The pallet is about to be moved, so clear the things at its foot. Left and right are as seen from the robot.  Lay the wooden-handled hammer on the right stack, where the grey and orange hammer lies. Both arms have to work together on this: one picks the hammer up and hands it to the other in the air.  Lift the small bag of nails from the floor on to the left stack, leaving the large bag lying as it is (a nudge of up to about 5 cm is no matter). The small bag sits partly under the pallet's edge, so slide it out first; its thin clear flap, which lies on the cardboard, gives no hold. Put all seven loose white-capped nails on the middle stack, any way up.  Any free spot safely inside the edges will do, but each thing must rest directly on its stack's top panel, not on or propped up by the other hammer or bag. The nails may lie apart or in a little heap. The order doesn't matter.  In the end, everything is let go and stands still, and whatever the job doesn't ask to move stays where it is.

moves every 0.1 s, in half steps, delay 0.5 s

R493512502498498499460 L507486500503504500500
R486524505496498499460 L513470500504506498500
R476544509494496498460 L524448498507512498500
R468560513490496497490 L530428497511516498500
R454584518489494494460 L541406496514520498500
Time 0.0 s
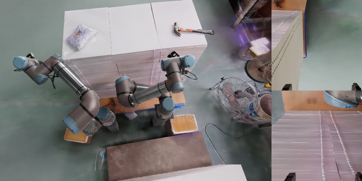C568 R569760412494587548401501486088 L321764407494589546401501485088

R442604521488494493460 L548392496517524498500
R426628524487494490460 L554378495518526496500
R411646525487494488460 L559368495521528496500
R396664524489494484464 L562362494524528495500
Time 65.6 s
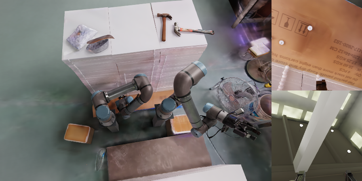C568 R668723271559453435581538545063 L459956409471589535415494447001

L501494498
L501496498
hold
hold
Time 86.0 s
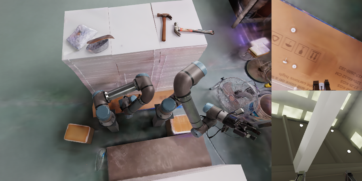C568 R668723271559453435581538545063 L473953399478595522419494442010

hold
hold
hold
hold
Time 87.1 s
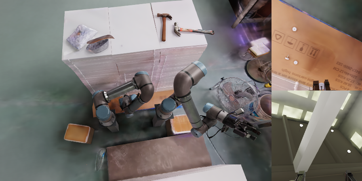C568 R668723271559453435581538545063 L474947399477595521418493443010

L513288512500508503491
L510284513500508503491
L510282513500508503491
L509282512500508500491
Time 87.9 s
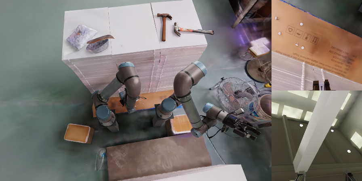C568 R668723271559453435581538545063 L478907402476595521416491447010

L504278511503510500491
L503278510504510498491
L503278510502510497491
L503278510502510497491
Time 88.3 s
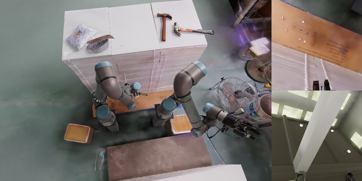C568 R668723271559453435581538545063 L479884403476595522415490449010

L503278510502510497491
L500278510502510497491
L500278510504510498491
L499278512504510498491
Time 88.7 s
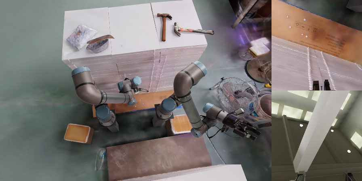C568 R668723271559453435581538545063 L480854405477594524412491453010

L498278513505510496491
L498278516504510495491
L496278519504510495491
L496278525504510495491
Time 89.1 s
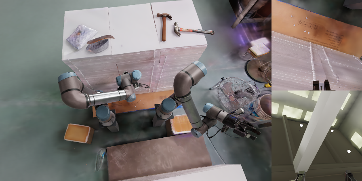C568 R668723271559453435581538545063 L481828406480595525410492456010

L495280529504510495491
L494282538504510495491
L493284545504510495491
L490292563504510495491
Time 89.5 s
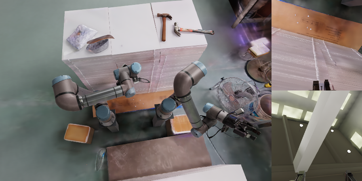C568 R668723271559453435581538545063 L482802408482594528409494460010

L486298578502510497491
L484322608502508497491
L481344631502508497491
L479386650501506496491
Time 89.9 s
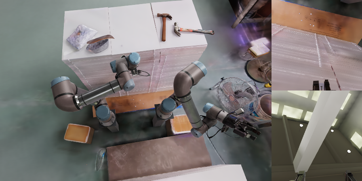C568 R668723271559453435581538545063 L482778411485594530407496463010

L477422663
L479464657497504498491
L479494650
L484526618
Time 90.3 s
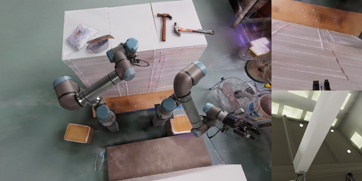C568 R668723271559453435581538545063 L480751420488594531405499468010

L486550588496500499491
L492558554
L496560532
L498548516
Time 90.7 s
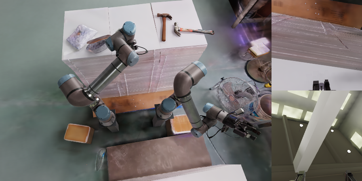C568 R668723271559453435581538545063 L478740439490594531405500470010

L500532507
L500518503
L500510500
L500504500
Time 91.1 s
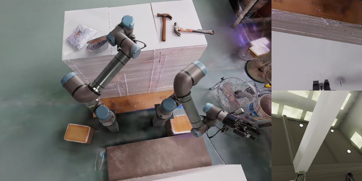C568 R668723271559453435581538545063 L476744450491595530405500470010

hold
hold
hold
hold
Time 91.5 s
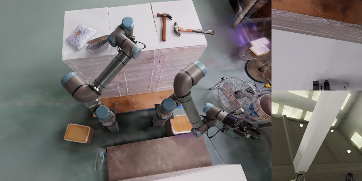C568 R668723271559453435581538545063 L476749452490595529405500470010

L498500499500500500514
L498500499500500500514
L500500500500500500514
L500500500500500500514
L502472497500500500508
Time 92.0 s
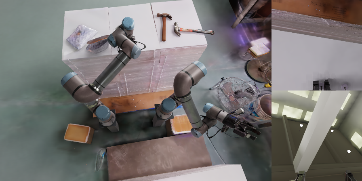C568 R668723271559453435581538545063 L476749452490595529405500470010

L503444492
L509432454503506500500
L519432419506510499500
L528460373506512499500
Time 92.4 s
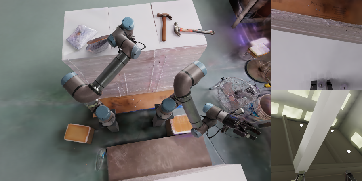C568 R668723271559453435581538545063 L476749452490595529405500470020

L532484339506514499500
L535538328504512501500
L536580327502510501500
L532628351500506503500
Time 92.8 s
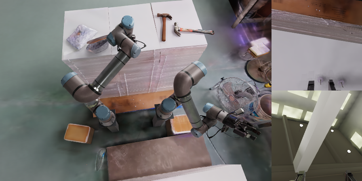C568 R668723271559453435581538545063 L476745451491595529405500470024

L530662375499502504500
L525688404499498504500
L524704425499496504500
L519714444499494504509
